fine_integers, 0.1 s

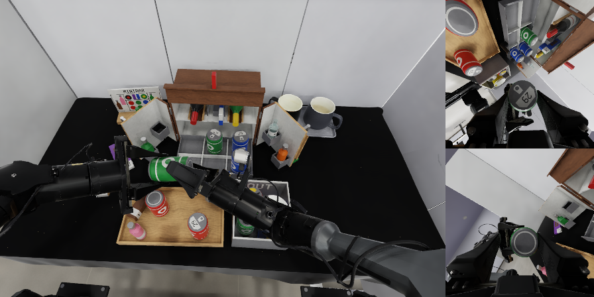R 246 35 245, 46 88 12, 50 -14 -86, 70. L 248 83 233, 41 -81 -42, 77 6 63, 50. Camera 21 -49 638, 57 1 -82, 2 -100 0
24560,3544,24510,-15011,-406,-8205,6961,24794,8318,23304,16202,11913,-2135,4998

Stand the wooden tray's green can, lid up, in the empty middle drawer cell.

23492,1164,24078,-15096,-327,-8246,7036,24669,8221,23594,16058,11887,-2208,4578
